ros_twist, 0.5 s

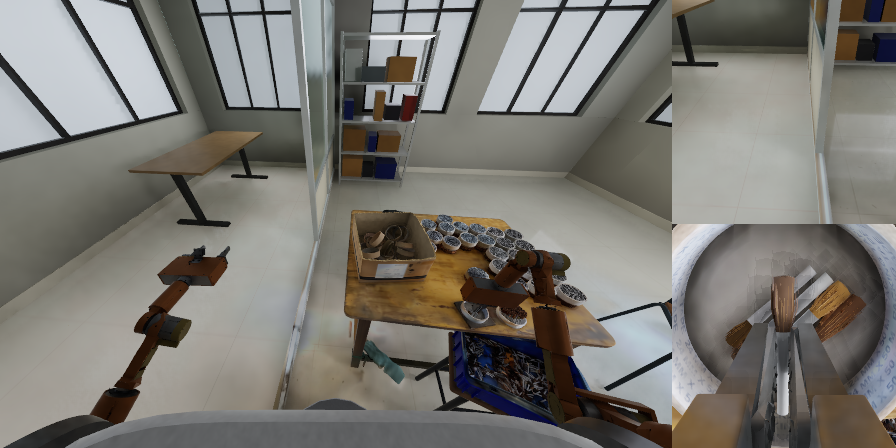R 454 -519 39, 0 0 -100, -17 -99 0, 3. L 590 446 205, 99 -2 -16, -2 -100 -1, 84. Base. Camera 116 0 719, 77 0 -64, 0 -100 0

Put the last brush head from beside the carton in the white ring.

right_twist: {linear: {x: -0.001, y: 0.000, z: 0.029}, angular: {x: 0.01, y: 0.01, z: 0.00}}
right_gripper: {position: 0.044}
left_twist: {linear: {x: 0.000, y: 0.000, z: 0.000}, angular: {x: 0.00, y: 0.00, z: 0.00}}
left_gripper: {position: 0.084}
cmd_vel: {linear: {x: 0.000, y: 0.000}, angular: {z: 0.000}}
